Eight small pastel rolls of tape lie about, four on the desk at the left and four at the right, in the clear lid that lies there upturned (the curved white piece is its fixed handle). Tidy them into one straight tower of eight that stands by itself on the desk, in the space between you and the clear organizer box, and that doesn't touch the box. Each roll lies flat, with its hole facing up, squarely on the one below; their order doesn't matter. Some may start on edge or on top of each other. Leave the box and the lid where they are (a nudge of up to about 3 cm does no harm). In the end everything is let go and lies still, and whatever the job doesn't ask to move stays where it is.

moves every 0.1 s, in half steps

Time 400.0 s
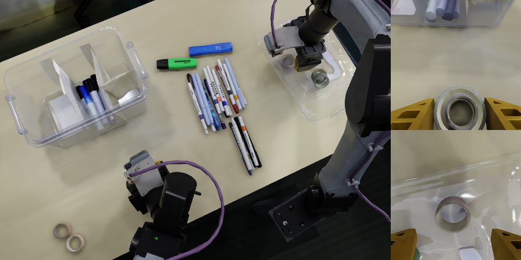C576 R562695354483598495475501597062 L470689279460562567586501550038

R502500497
R502500497
R502500497
R502500497
R502500497
R500500496
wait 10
R500512507503502499500 L502500504501502498490
R497524515507502500500 L505500508504500498490
R497536512504500500500 L505504510
R497542515507500500500 L507506512
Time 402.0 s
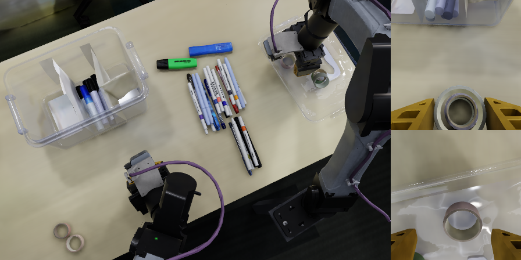C576 R562698351484598492475504597062 L470689279461563567587501550038

R498536518507500500500 L505510510
R498528518507502500500 L505514510
R498516525509502501500 L503516509
R498510525510502499500 L505518508
R498508522509500501500 L503520507503500499490
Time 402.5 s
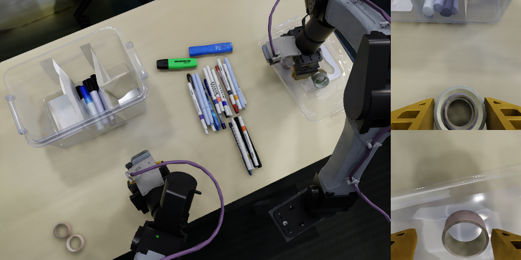C576 R562702350484598491475505597062 L470691279460563567587501550038

R498506522509500501500 L503518507
R499506521507502500500 L502516504
R497506519507500500500 L502516504502500501490
R498506518507500500500 L502514504
R500502514507502500500 L501510506
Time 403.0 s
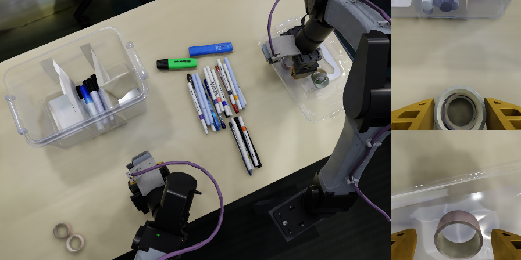C576 R562703352483598493475503597062 L470693279460564566587502550038

R501500510 L503506507
R500500504 L501506506
L502506504
L502506504
L502506504
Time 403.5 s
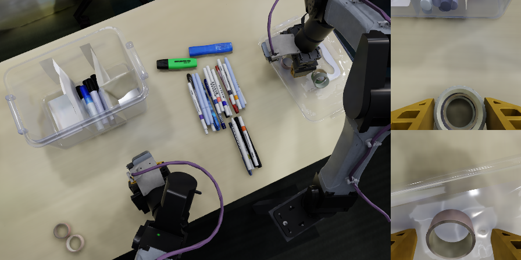C576 R562703353483598495476501597062 L470694279460563567587502550038

L501502503
hold
hold
hold
hold
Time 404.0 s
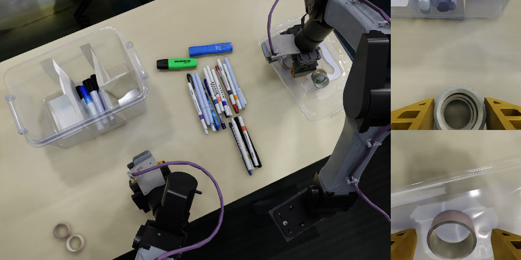C576 R562704353483598495476501597062 L470694280461563567587501550038

hold
hold
R500498500500500500460 L498500499500500500525
R501498498500500500460 L498500499500500500525
R500498500500500500460 L498500499500500500523
R500498500500500500465
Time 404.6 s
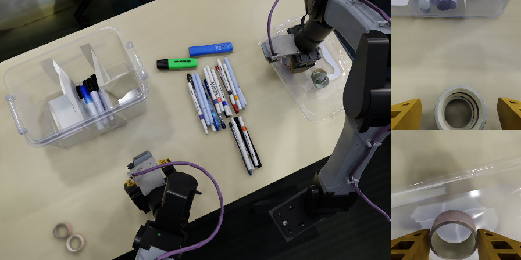C576 R562704353483598495476501597036 L470694279461563567587501550062

R500496500500498500465
R500498500500500500465
hold
R500480488496500500490 L495492490493500503500
R501464479488500500490 L492484478485500505500
R501442484491500499490 L495464478484502506500
R500424496496502500490 L501446487485506505500
R496418502503512499490 L495448485478512505500
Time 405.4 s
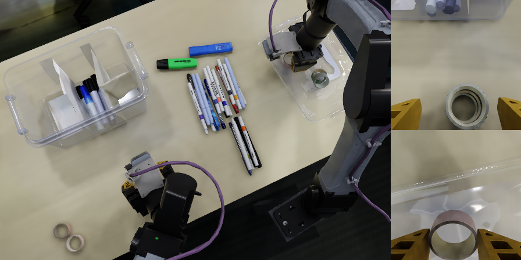C576 R562699352484598491477505597036 L470689278460564565587504549063

R491416503506522499490 L483462475465516506500
R470420488507536500490 L454478456449516505494
R449424476507544500490 L429486444438514503494
R418436442504552500490 L412486434435512494495
R399452413500560500490 L410488425435514487500
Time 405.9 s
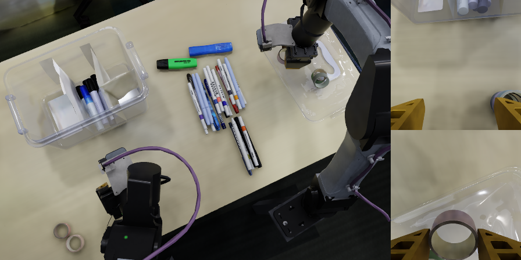C576 R554688347484599497498503600036 L455683272458577548586518547056

R390466401500566500490 L416498412439514477500
R387468410506570499490 L427508403444518469500
R389470421508572498490 L442524391451518459500
R390472427510576499490 L454534387458516451500
R392476428512576500490 L465536392469510449500
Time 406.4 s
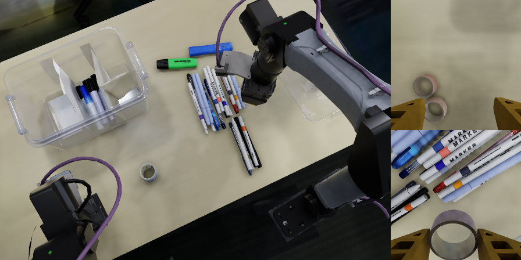C576 R530685323485599498531506595036 L433686252470593520586518547056

R391480425512576500490 L471532401480504449500
R391482425513576501490 L484526425491502459500
R391482425513576501490 L490522449500502467500
R391484425513576501490 L506524473503506473500
R390482427513576501490 L518530483504506476500
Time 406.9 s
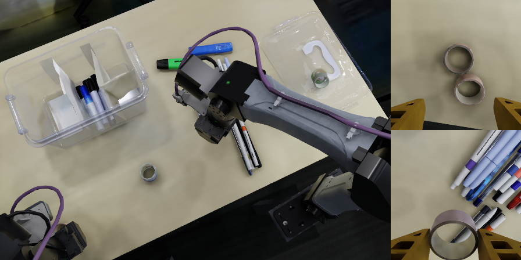C576 R512684303491600502559504581036 L425691238483598512585508552056

R384482430514572504490 L526530489501506479500
R380486432512570503490 L530530491501506479500
R383494431511560502490 L523520498504504483500
R384496432511552502490 L518512502504502486500
R400502445511540502490 L518506505504502486500
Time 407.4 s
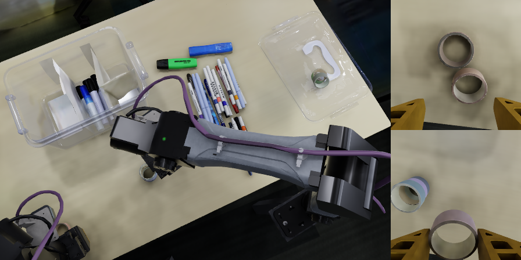C576 R484683283491599509582503557036 L427695235488599511586505551056

R416508457511530502490 L518506505504502486500
R446516480510522499490 L518506505504502486500
R466520494508514498490 L518504505506502487500
R482518502509510497490 L515502503504502491500
R482514505508504498490 L513500499503502492500
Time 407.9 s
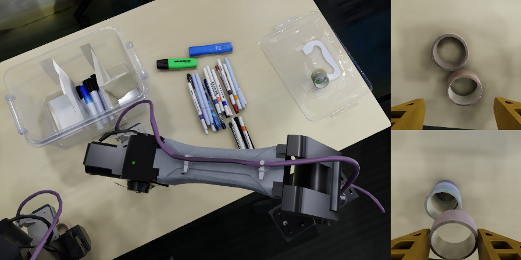C576 R477687277493599510587501549036 L428696236491599513587501550056

R482506505509502501490 L510500499
R481500507511500502490 L507500497
R483498508511500502490 L505500496
R483498508509500504490 L505500496
R483498508509500504490 L503500495
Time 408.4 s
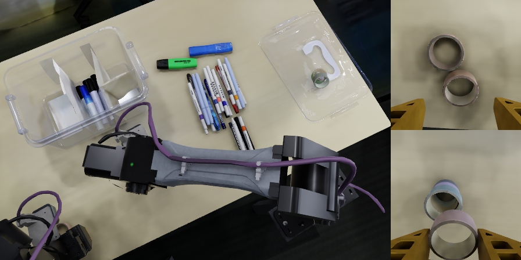C576 R477687277494599510588500548036 L428696237492599514587500550056

R482498510509500504490 L503500495
R483498508508500503490
R487498506506500502490
R492498505
R496498502
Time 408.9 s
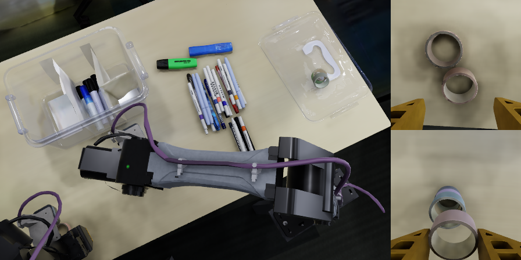C576 R475687278493599514588499548036 L429696236493599514587499550056

hold
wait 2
R491506499499500502490 L491512506502498504500
R483512496 L485524512505498508500
R482518495 L489538510501498506500
R484520495501500503490 L493544507501498503500
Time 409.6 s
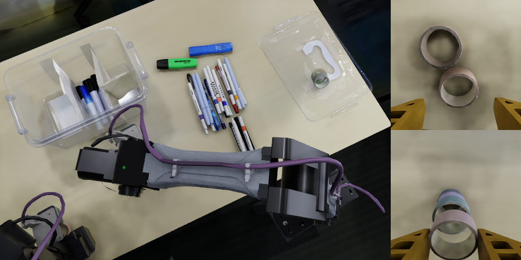C576 R473689277494599514588499548036 L430700235495599512587498550056

R491518496 L493536507
R497516498 L491528506502498504500
R504518500498500499490 L490516508503498507500
R510520499 L488510511503498507500
R513520499 L489506510503498507500
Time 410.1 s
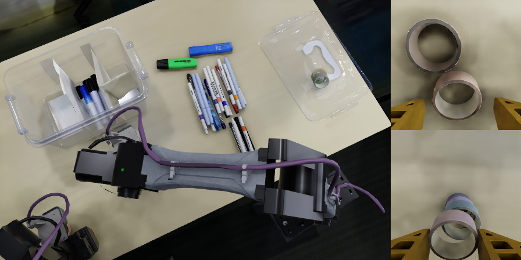C576 R471690277491599515588501548036 L430703235496599512587498550056

R516520498 L488506507501498506500
R516520498 L488506507
R516520498499500494490 L490506508
R516518498 L491504506
R512512500 L493502503
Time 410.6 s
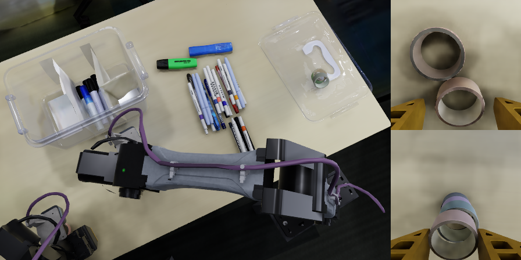C576 R472691277493599514588500548036 L429704236494599513587499550056

R507506500
hold
hold
hold
hold
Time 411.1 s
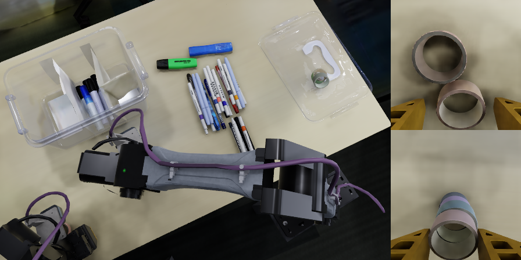C576 R473692277493599514588499548036 L429704236493599513586499551056

hold
hold
R500500500500500500527 L501500498501500498460
R500500500500500500526 L501500498501500498460
R500500500500500500523 L503500499501500498463
L501500498500500500464
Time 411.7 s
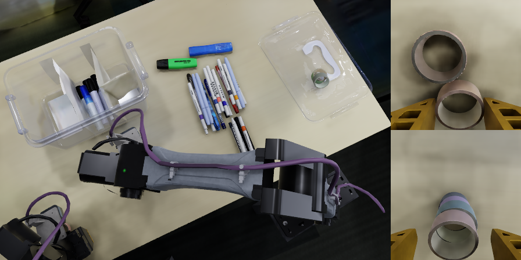C576 R473692277493599514588499548061 L429704236493599513586499551037

L501500498500500500464
L501500498500500500464
R510484499499500494500 L511486490496500495490
R521468497498500489500 L524470482492500490490
R503444502501500498500 L516448486495494492490
R483424508505500508500 L505426492498490496490
R501428524510502514500 L507420512499486502490
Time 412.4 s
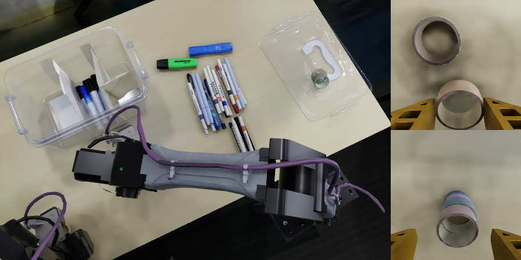C576 R471687277492599515588500548061 L430699235496599511585498552037

R530438538515506514500 L522424521499484502490
R580448557521510511500 L549432534498486499490
R604446574525514516500 L563432543496488500490
R616448587530514520495 L567430555497488501490
R618454590535512520495 L568428561499488502490
